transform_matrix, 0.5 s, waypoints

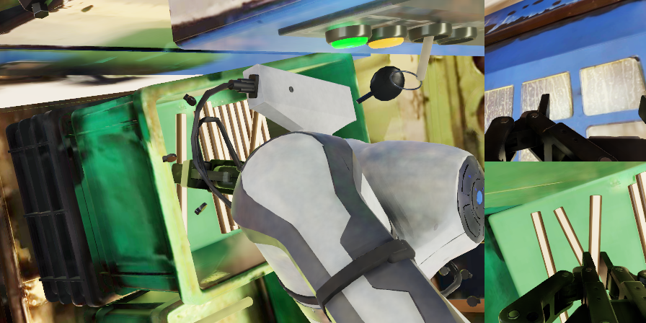R 511 -419 141, 12 9 -99, 22 -97 -6, 11. L 352 264 409, 49 -2 -87, 0 100 -3, 88. Camera 292 91 817, 28 -63 -73, 16 -71 68
right matrix: 0.967 0.222 0.123 0.511 0.213 -0.973 0.088 -0.419 0.139 -0.058 -0.989 0.141; gripper: 0.011
left matrix: -0.870 -0.004 0.494 0.352 -0.017 1.000 -0.024 0.264 -0.493 -0.029 -0.869 0.409; gripper: 0.088

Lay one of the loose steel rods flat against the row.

right matrix: 0.853 0.514 0.090 0.534 0.510 -0.858 0.057 -0.451 0.107 -0.003 -0.994 0.123; gripper: 0.000
